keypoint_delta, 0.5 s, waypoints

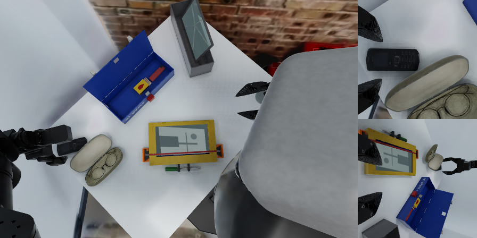R 186 661 175, -83 55 -4, -5 -1 100, 51. L -419 818 54, 7 100 2, 25 0 -97, 69. Camera 854, 0 98 19, 100 0 0

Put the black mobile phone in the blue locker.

R500500500500500495500500504 L501521500502499496500499504
